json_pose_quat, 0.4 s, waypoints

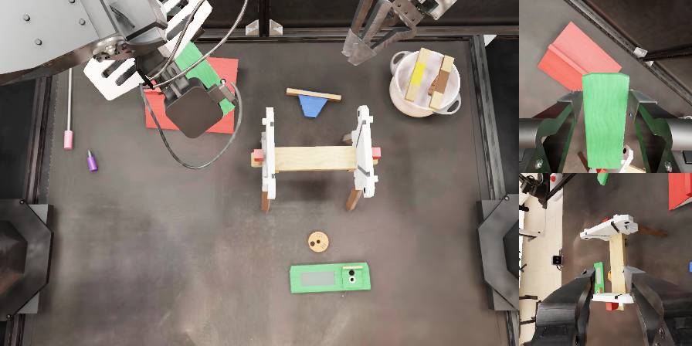R 251 -114 266, -54 65 -53, 71 2 -71, 27. L 271 118 253, 41 -6 -91, 53 -79 30, 45. Camera 4 -1 705, 20 1 -98, -1 -100 -1
{"right": {"position": [0.251, -0.114, 0.266], "rotation": [0.486, -0.700, -0.522, 0.026], "gripper": 0.027}, "left": {"position": [0.271, 0.118, 0.253], "rotation": [0.097, 0.928, 0.308, 0.188], "gripper": 0.045}}

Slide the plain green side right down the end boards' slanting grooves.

{"right": {"position": [0.251, -0.114, 0.264], "rotation": [0.489, -0.699, -0.521, 0.030], "gripper": 0.026}, "left": {"position": [0.235, 0.015, 0.261], "rotation": [0.163, 0.836, 0.437, 0.290], "gripper": 0.000}}
